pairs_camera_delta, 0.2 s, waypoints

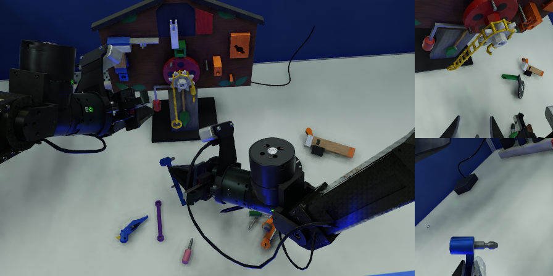R -52 56 639, -88 -18 45, 48 -16 86, 5. L -106 -39 614, 57 -7 82, 80 -18 -57, 22. Camera 618, 0 -68 -73

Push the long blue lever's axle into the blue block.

R: position x=+22 y=-19 z=-30 rotation rx=+6.4 ry=-8.1 rz=+3.8 grip=-5 | L: position x=+27 y=+30 z=-37 rotation rx=-12.3 ry=-4.6 rz=+4.5 grip=+1
